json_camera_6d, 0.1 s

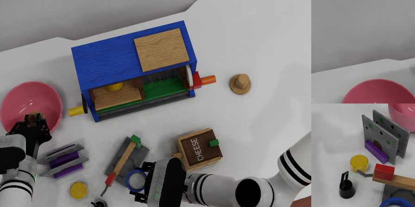R -39 178 861, -64 8 76, 22 -93 29, 50. L -273 36 843, -11 -58 80, 99 -11 6, 21. Camera 947, 0 -29 -96
{"right": {"position": [-0.039, 0.178, 0.861], "rotation": [-0.736, -0.349, -0.580, 0.217, -0.933, 0.286], "gripper": 0.050}, "left": {"position": [-0.273, 0.036, 0.843], "rotation": [-0.054, -0.803, -0.593, 0.992, -0.111, 0.061], "gripper": 0.021}}

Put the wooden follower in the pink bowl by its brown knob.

{"right": {"position": [-0.039, 0.178, 0.861], "rotation": [-0.736, -0.348, -0.581, 0.217, -0.934, 0.285], "gripper": 0.038}, "left": {"position": [-0.294, 0.012, 0.862], "rotation": [-0.150, -0.770, -0.620, 0.964, -0.253, 0.081], "gripper": 0.009}}
